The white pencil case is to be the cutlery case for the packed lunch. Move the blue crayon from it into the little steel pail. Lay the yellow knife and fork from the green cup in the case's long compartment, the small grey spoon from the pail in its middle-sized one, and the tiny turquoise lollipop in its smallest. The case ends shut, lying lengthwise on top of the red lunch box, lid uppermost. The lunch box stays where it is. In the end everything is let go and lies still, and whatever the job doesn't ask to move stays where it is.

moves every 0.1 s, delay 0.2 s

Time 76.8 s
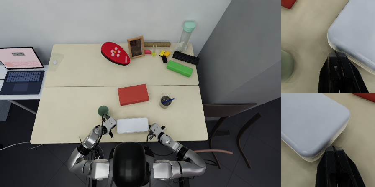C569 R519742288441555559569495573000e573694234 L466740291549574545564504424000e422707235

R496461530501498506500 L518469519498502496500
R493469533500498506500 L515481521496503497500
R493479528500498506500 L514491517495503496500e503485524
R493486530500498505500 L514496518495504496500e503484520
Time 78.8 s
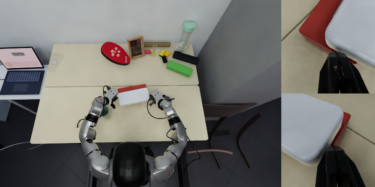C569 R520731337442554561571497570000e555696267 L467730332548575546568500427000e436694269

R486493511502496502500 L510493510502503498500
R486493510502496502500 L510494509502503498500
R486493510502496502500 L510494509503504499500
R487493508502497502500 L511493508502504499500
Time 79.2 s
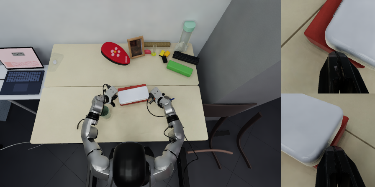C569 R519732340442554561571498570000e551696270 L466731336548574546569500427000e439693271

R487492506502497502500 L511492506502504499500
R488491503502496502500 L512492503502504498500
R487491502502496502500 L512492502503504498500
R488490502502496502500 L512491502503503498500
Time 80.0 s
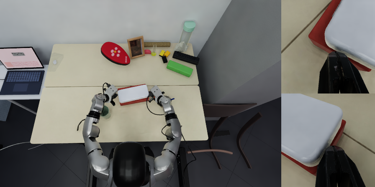C569 R519732343442554561572497570000e548695272 L466731338548574546568501427000e441692272

R488493500501496502500 L511493501502503498500
R488494500501496502500 L511493501502504498500
R488494500501496502500 L511493501501504498500
R488494500501497502500 L511493501501503498500
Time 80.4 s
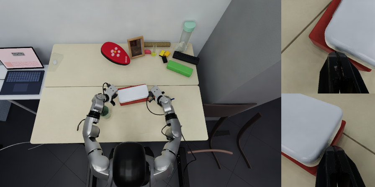C569 R519732343442554561571497570000e548695272 L466731338548574547568502427000e441692272

R488493500501497502500 L511494501501503498500
R488493500502496502500 L511494501502503498500
R488494500501496502500 L511493501502503498500
R488494500501496502500 L511493501502503498500
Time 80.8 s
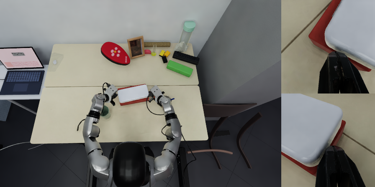C569 R519732343442554561572497570000e548695272 L466731338548574546568501427000e441692272

R488494500501496502500 L511493501502503498500
R488494500501496502500 L510494501502503498500
R487494500501496502500 L510494501501503498500
R488496501501496502500 L508497503501503498500
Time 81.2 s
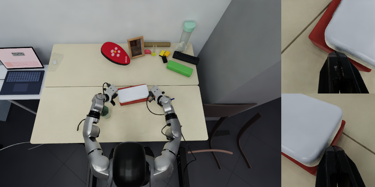C569 R519732343442554561572497570000e548695272 L466731338548574546568501427000e441692273

R488499502502496502500 L506500505501503498500
R489501503502497502500 L506501506502503499500
R489501503502497502500 L507501506502503499500
R490499502501497501500 L508500504502503499500
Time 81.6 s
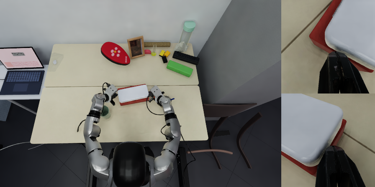C569 R518733343442553561571498570000e547695272 L466732338549574546568500427000e442692273

R490498501501496501500 L508499503502503499500
R494497501501496501500 L504497502502503499500
R497498501501497501500 L501498501501503499500
R500497501502498501500 L499498500
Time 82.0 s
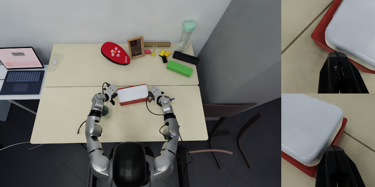C569 R518735343441553561571498570000e545696273 L465734339550573546568501427000e444692274

R500497502 L499498501
R501496502 L498497501
R505496502 L495497501
R507494503 L493496501
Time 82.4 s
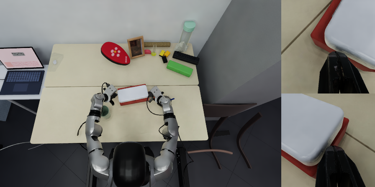C569 R518735343439552560569499572000e544696273 L465734339552572545566499425000e444692274

R506495503 L492496502
R506496503 L493497503501499503500
R506498503 L493498503501498503500
R505498503 L493499503501498503500
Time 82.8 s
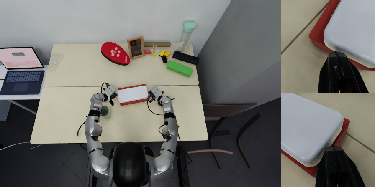C569 R518734343437551559568499574000e543696273 L465733339554572544564499423000e444692274

R506499503 L493499502500498502500
R506498503 L493500502500497502500
R506499502 L494501502500498502500
R505500501 L496500501
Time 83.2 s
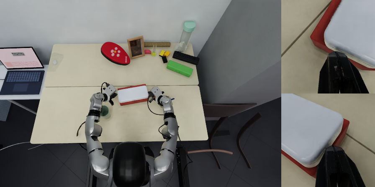C569 R518734343437550559568499574000e543695274 L465733339554572545564500423000e444692274

R503500501 L497501500
R502501500
R502501500
L498501500
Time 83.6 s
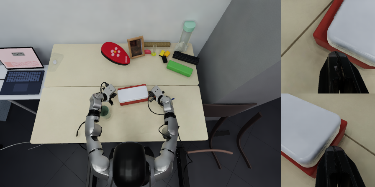C569 R519733344438551559568498573000e543695274 L464733339552572545565500424000e444691274

L499501500
L499501500
hold
hold
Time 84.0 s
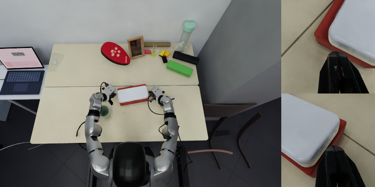C569 R519733344438551560568498573000e543695274 L463733339552572545566500424000e444691274

hold
hold
R500491500 L500490500
R501481500 L499480499
R504468494 L497467493504500495500
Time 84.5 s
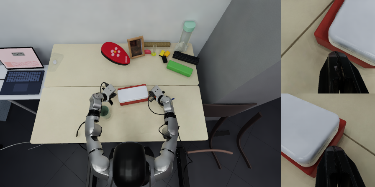C569 R519733344438551560569498573000e544695273 L463733339552572546566501424000e443691273

R505460488 L496460486509500489500
R507454479500499502540 L499452476513500484540
R504452472499498503540 L505447470514502482540
R506455465500498503540 L507446464515502482540
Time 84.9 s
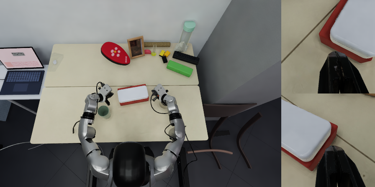C569 R523725343440553561570496572000e551692271 L460725337553569549566502425000e436691270

R506458461500498503540 L507448461516502481540
R501471473501498503539 L507462474512501487538
R495482488501498503525 L506472490508501492524
R494491499501499503509 L502484501504500497508
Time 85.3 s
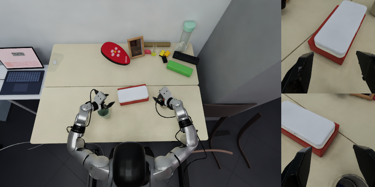C569 R529710330440554559569497572065e564685262 L461712324566549557566499425065e423694255

R499494501 L498493501
R499493501 L497495500
R499493502 L497496500
R499495501 L497497500
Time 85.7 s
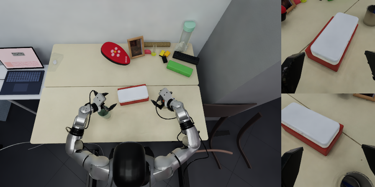C569 R528708328438553558568499573081e566684260 L463707322568544558565501424081e422694253

R500498501 L498500500
hold
hold
hold
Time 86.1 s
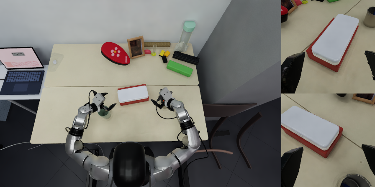C569 R527707329438552559568499573081e566684260 L462706322568543559565500424081e422694253

hold
hold
hold
hold
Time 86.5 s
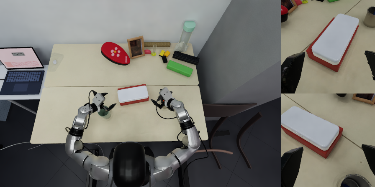C569 R527707329438551559568499573081e566684260 L462706322568543559566500424081e422694253

hold
hold
hold
hold
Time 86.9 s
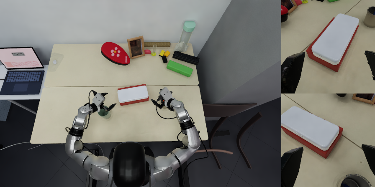C569 R527707329438551559568499573081e566684260 L462706322568543559566500424081e422694253

hold
hold
hold
hold
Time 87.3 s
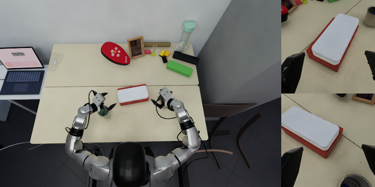C569 R527707329438551559568499573081e566684260 L462706322568543559566500424081e422694253

done
